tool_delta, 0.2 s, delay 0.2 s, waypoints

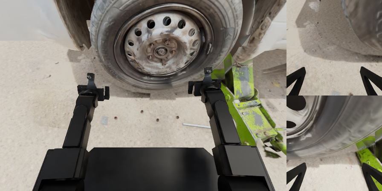R 299 540 392, 9 53 84, 99 -15 -1, 99. L -245 569 376, -8 57 82, 99 12 2, 99. Base. Camera 849, 0 87 50, 100 0 0

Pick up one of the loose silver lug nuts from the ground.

R491498506500500501500 L491501507500501499500 B500500500
